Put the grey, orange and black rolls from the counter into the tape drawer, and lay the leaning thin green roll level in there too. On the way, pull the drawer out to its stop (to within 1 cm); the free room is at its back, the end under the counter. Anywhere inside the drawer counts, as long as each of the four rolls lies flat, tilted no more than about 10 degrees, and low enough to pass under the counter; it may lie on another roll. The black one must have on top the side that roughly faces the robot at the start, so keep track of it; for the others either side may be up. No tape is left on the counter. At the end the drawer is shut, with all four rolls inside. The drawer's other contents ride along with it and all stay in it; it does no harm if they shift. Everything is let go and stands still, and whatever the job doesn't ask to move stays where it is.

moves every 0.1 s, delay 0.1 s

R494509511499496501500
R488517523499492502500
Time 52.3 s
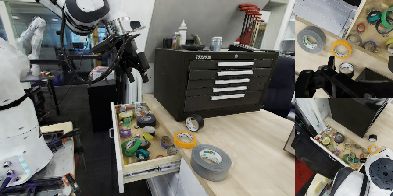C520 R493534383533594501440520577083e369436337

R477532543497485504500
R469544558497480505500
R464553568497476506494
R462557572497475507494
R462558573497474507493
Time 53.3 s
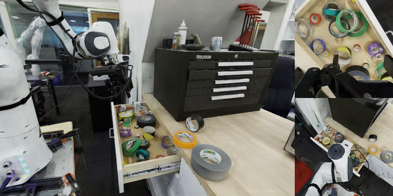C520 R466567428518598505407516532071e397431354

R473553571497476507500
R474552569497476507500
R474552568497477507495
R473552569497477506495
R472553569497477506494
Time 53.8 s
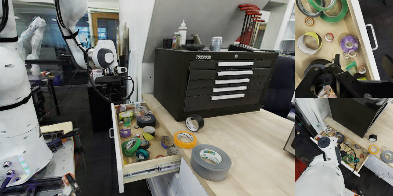C520 R452587453508600503400508501064e417439377

R472554569497476506500
R474556564496477506500
R477558559496478506500
R485558544496483504500
R492557531497488503500
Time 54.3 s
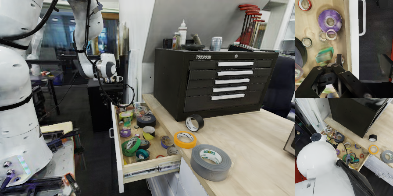C520 R442604472500600502403501477062e427452394

R499553517497494501500
R504550509498498499500
R507542506
R506536505
R505526505
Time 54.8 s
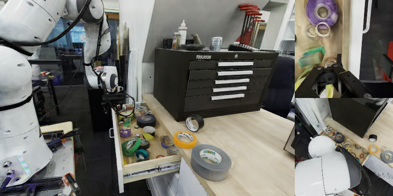C520 R441621475498600499404498473062e433465405

R504519504
R504510504
R504504504
R504501504
R504501503
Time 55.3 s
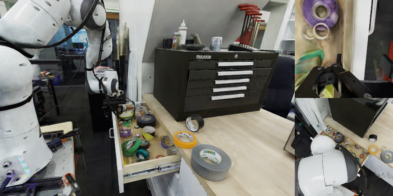C520 R441626475498600499404498473062e433469408

R503501502501500498460
R502501502501500498460
R502500501501500498460
R501500501501500499460
R500500500500500500460
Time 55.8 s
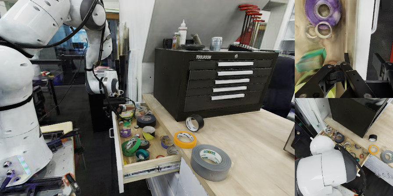C520 R442626476500600500404500473026e433469409

R500500499500500500470
R498500499500500500479
R498500499500500500479
R498500499500500500479
R498500499
R484500495
R470500491
R448501485
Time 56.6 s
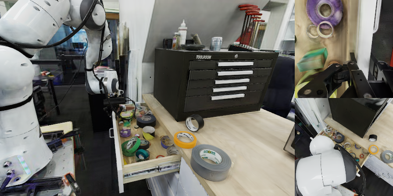C520 R442626476501600500404501474021e431469409

R426501479
R409501475
R397501472499499503490
R396501471499499504490
R401500473500499504490
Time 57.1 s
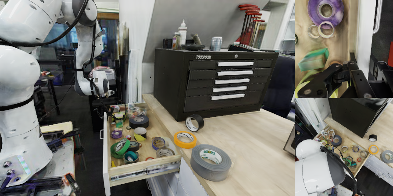C520 R417626469502600500403502474021e419465412

R419500477500500503490
R437500482
R458500488
R474500492
R487500495
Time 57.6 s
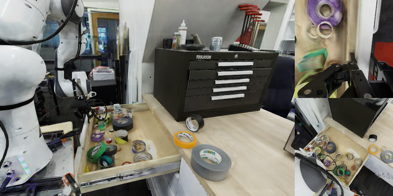C520 R396626464501600499404500473021e408463413

R488500496
R487500495
R487500495
R487500495
R487500495
